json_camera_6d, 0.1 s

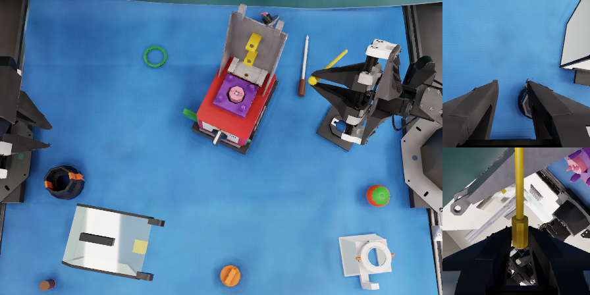R 153 -106 609, -84 -35 42, -5 82 57, 11. L -265 -18 578, 48 20 85, 0 97 -23, 22. Camera 790, 1 -22 -97
{"right": {"position": [0.153, -0.106, 0.609], "rotation": [0.545, -0.456, 0.704, -0.054, 0.819, 0.572], "gripper": 0.011}, "left": {"position": [-0.265, -0.018, 0.578], "rotation": [0.876, -0.114, -0.469, 0.002, 0.973, -0.232], "gripper": 0.022}}

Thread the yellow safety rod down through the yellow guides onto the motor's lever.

{"right": {"position": [0.147, -0.109, 0.602], "rotation": [0.540, -0.469, 0.699, -0.059, 0.808, 0.587], "gripper": 0.000}, "left": {"position": [-0.265, -0.018, 0.578], "rotation": [0.876, -0.115, -0.468, 0.004, 0.972, -0.233], "gripper": 0.024}}
